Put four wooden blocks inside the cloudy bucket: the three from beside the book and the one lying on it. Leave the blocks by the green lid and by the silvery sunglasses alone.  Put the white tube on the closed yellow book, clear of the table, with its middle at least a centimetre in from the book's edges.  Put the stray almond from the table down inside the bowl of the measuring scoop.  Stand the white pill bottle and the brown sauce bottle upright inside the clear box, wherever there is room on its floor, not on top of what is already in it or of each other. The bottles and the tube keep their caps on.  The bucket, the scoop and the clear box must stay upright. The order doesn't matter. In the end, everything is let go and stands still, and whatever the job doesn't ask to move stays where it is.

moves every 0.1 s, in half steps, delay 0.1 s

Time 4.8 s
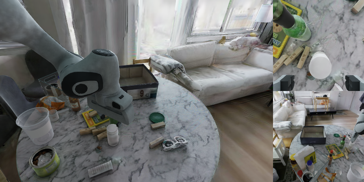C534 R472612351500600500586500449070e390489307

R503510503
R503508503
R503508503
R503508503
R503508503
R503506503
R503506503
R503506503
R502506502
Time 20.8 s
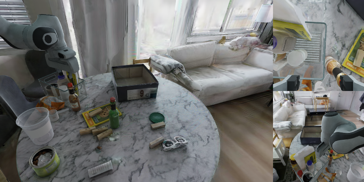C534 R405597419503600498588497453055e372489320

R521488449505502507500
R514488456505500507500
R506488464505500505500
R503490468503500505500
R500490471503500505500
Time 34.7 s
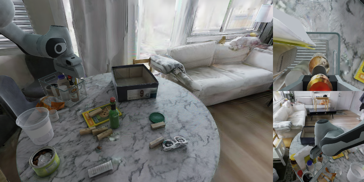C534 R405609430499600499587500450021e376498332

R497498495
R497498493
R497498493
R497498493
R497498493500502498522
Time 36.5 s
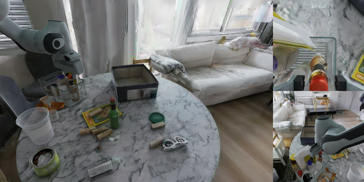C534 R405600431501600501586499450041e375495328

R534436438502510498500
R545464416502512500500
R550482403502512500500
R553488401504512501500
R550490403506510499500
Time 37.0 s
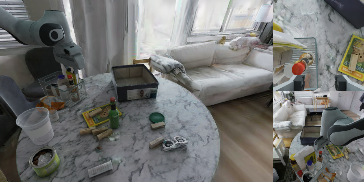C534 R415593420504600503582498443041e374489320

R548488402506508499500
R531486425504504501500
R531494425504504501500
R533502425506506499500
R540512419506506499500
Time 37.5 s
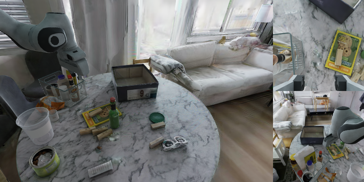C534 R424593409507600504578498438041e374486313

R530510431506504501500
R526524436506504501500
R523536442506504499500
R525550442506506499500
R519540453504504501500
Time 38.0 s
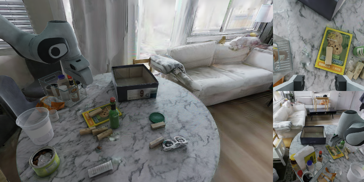C534 R431600397509599508575498433041e375485311

R517554461504504501500
R517568471504506499500
R518586475506508499500
R514572481504506501500
R512576484502508500500
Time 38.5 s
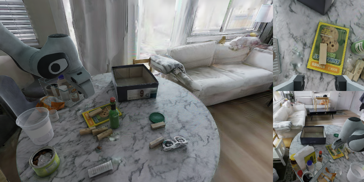C534 R434610392511599510572499431041e378487313

R510568490502508500500
R510564494504508499500
R508560493504508501500
R505552495502508500500
R505534495502506500500
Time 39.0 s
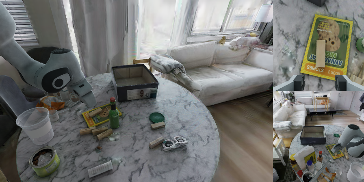C534 R435623390513599512570499429041e382492319

R507526497
R506522499
R504522499
R504524499
R504526499
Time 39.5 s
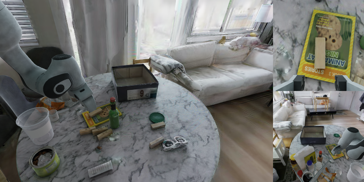C534 R435627390513598512570500428041e384494322

R506526499
R506522499
R508516502
R508510502
R507506504
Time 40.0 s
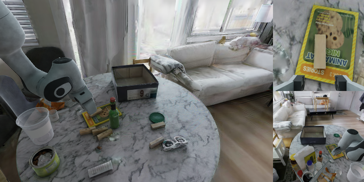C534 R435630389513598512570500428041e385495324

R507504504
R507504504
R507504504
R507504504
R507504504
R507506504
R506504501
R504504501
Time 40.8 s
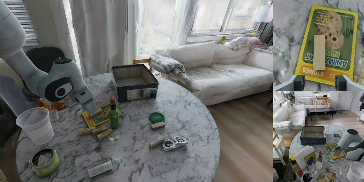C534 R436630389513598512569500428041e385496324

hold
hold
hold
hold
R500506502
R500512502
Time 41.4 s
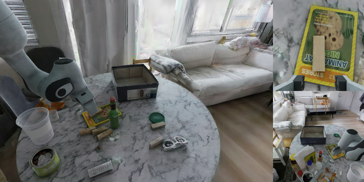C534 R436631390513598512568500427041e386497325

R501514504
R501518504
R503520507
R503518507
R503518507
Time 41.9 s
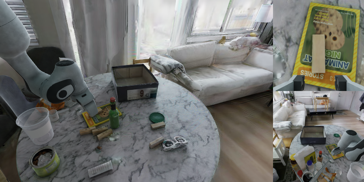C534 R436633390513598512568500427041e387498326

R501518506500500500500
R501516506
R501516506
R501518506
R501516506
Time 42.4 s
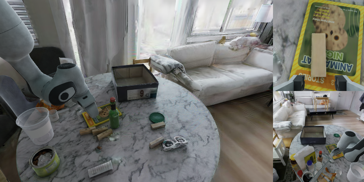C534 R437636390513599511568500427041e388500328

R501518506
R501518506
R501516506
R503518507
R503518507
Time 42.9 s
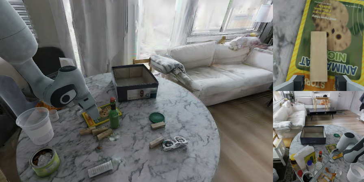C534 R437639391513599511568499427041e389502330

R503516507
R501512506
R501506504
R499502504
R499498504
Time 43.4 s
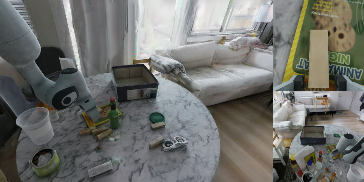C534 R437642391513599511568499427041e390504331

R499498504
R499498504
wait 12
R500500498500500500495
R500500498500500500495
R500500498500500500494
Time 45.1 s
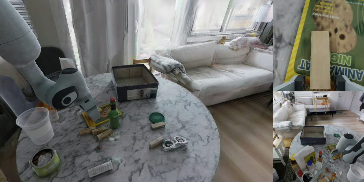C534 R437642392513598512568500427032e390504332

R500500498500500500494
R500500498500500500494
R500500498500500500494
R500500498500500500494
R500500498500500500494
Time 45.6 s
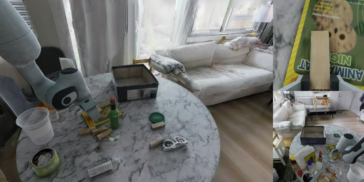C534 R437642392513598512568500427025e390504332

R500500498500500500495
R498500498500500500507
R498476498
R498452498498500502500
R493408494492500510500
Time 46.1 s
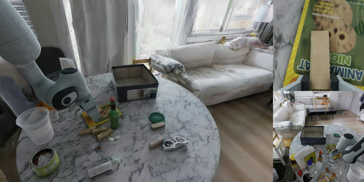C534 R438642392513598512568500426024e389502330

R488366489484500519500
R479332483478498524500
R481360484484498519500
R475360476484496519500
R457370462481496522500
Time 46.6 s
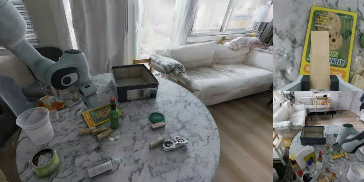C534 R436622392503600503567500426024e385494321

R443366451476496525500
R424368438476496527500
R410374427476496527500
R405404422478498524500
R404434417481498522500
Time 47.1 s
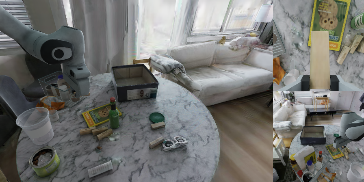C534 R426601384487598488567500426024e376485309

R406460416482498518500
R427478431487498513500
R429484433487498513500
R423486432485498513500
R414486426484498517500
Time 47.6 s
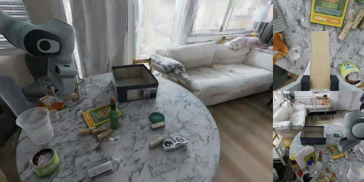C534 R412596374476595479567501426024e370481301

R428484437487498512500
R426482435487498512500
R421480429487500512500
R412482423484500515500
R428482435488500510500
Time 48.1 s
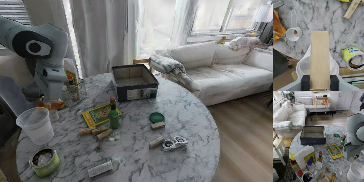C534 R400596366467590471568501427024e366480298

R430490435488500510500
R428500435485500511500
R441522444485500511500
R457544456485500511500
R474560470490500506500
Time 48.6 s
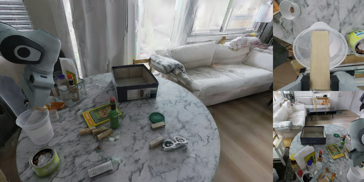C534 R389598357460584464568501427025e364479295

R485570482493500505500
R490572490
R492566492
R491554494
R491542494
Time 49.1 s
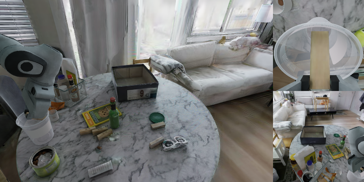C534 R388609355458583462567500426025e368481301

R491530494
R493524494
R493520494
R493520494
R493522494
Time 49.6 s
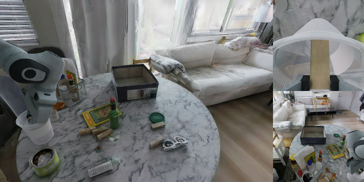C534 R388615355458582462567500426025e370482305

R491520494
R491514494
R491508494
R491504494
R493502494
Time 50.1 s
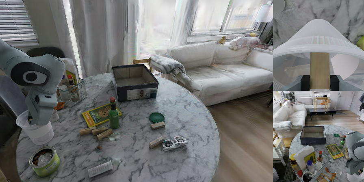C534 R387617355458582462567500426025e371483307

R493502494
R493502494
R493502494
R493502494
R495502495
R497500495
R501500496
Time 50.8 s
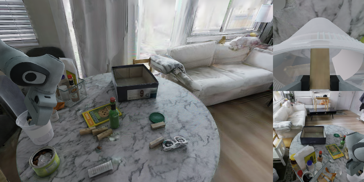C534 R386617355458582461568500427025e371483307

R501500496
R503500497
R503500497
R503498497
R503498497
R503498497
R503498497
R503498497
R503498497
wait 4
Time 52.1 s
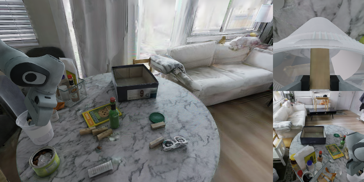C534 R387618354458582461568500427025e371483307

hold
R498498500500500500514
R498498500500500500514
R500498500500500500510
hold
hold
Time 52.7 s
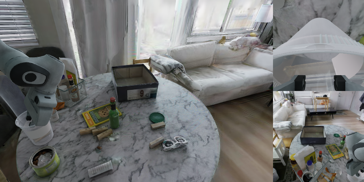C534 R387618355458582461568500427038e371483307

hold
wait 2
R500474500
R500450500
R514426503504506493500
R527408508509510486500
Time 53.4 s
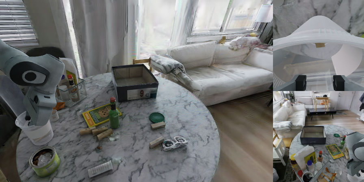C534 R386616354457581460568500427037e371483306

R555416512513516478500
R576430510514520472500
R583452506512520472500
R593474504511520470500
R601490508509520469500
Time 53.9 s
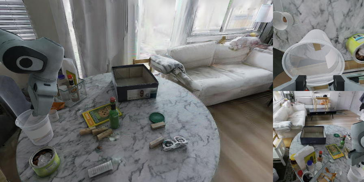C534 R397603357463589473560501420037e366479296

R606498511509520467500
R584498510506516475500
R585506513506516475500
R589516514506518473500
R602524518509520469500
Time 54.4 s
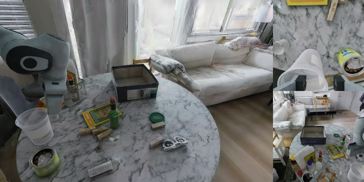C534 R412603359473595484551500414037e367479295

R581526514505516477500
R575544512505516479500
R573560514505518477500
R578574517506518473500
R565588512506518473500
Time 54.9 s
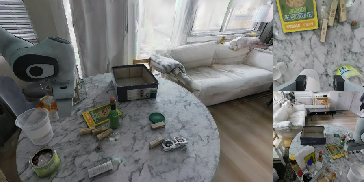C534 R424608361484599494542501409037e371481298

R550590507505518477500
R534584503505516479500
R526570504504514482500
R520556504503510484500
R516544503503506488500
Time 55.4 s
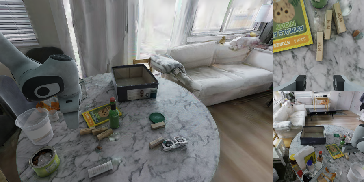C534 R431623362496600500533501406037e379485307

R511534505500504492500
R509530504499502494500
R509526506
R509526506
R509528506
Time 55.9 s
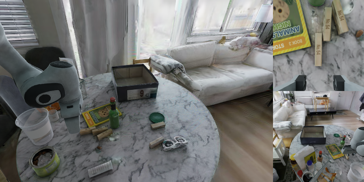C534 R432627362498600500532501405037e382487311

R508528508
R508522508
R508516510
R508512510
R510508512
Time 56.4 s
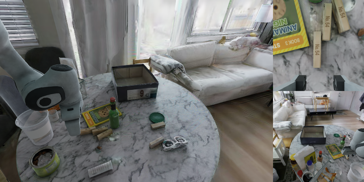C534 R432630361498600500532500405037e383488312

R510508512
R510508512
R510508512
R510508512
R508508510
R507508508
R503506505
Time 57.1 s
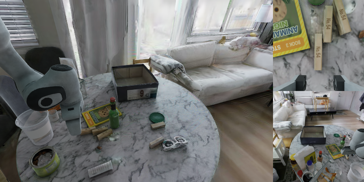C534 R433630362500600500532500405037e384489313

R502502502
hold
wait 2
R500506502
R500512502
R500514502
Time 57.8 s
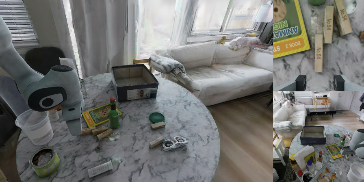C534 R433631363500600500532500405037e384490314

R500518502
R500520502
R502520502
R502520502
R502520502
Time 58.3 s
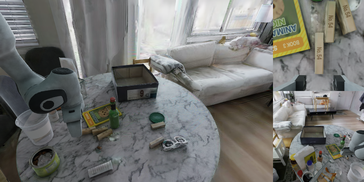C534 R432634363500600499532499405037e386491316

R502518502
R502520502
R502520502
R502518502
R502520502
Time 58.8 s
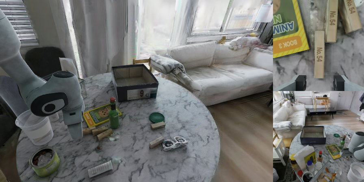C534 R432637363500600499532499405037e388493318

R502520502
R502518502
R502518502
R502520502
R502518502
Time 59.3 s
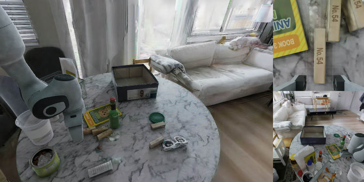C534 R432641363500600499532499405037e390495320

R502512500
R502508500
hold
hold
hold
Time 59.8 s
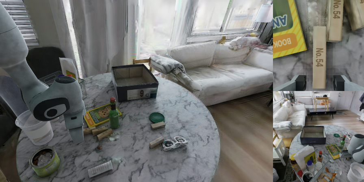C534 R433642363500600499532499405037e391496321

hold
R500500502502502500495
R500500502502502500495
R500500500502502502494
R500500500500502502494
R500500500500502502494
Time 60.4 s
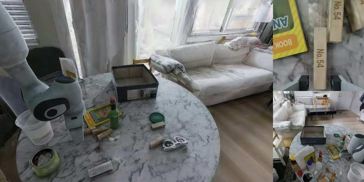C534 R433642363500600500532500405024e391496320

R498500500500500500494
R498500500500500502494
R498500500500500502494
R498500500500500502495
R498500500500500502495
